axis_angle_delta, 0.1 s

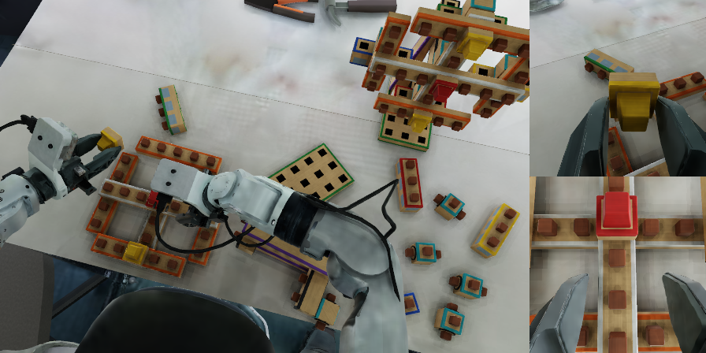R 263 147 57, 4 61 -79, 100 -5 1, 54. L 303 276 136, 85 -35 -40, -40 -92 -5, 30. Camera 90 -33 687, 37 9 -92, 24 -97 0

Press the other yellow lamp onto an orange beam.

right position: 0.2 -1.3 2.5; rotation: 0.81 0.35 -0.48 5.9; gripper: 5.6
left position: 0.3 -0.3 -0.7; rotation: 0.61 0.57 -0.55 6.7; gripper: 0.0
